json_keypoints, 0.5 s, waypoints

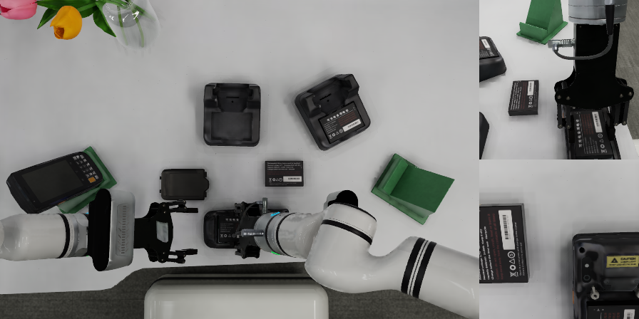R 263 -3 36, 1 36 -93, -100 2 0, 46. L 264 78 89, -3 -71 -70, -100 4 0, 60. Camera 296 -4 878, 10 -1 -99, -3 -100 0
{"right": {"points": [261.9, -45.9, 148.3, 296.1, -3.9, 36.3, 230.5, -2.3, 36.1]}, "left": {"points": [267.5, 163.6, 173.5, 224.2, 79.7, 89.3, 304.4, 76.8, 89.1]}}

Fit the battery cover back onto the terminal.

{"right": {"points": [262.3, -46.1, 148.5, 304.0, -4.3, 36.5, 223.4, -2.3, 36.2]}, "left": {"points": [267.2, 163.4, 173.6, 223.7, 79.4, 89.5, 304.5, 76.6, 89.3]}}
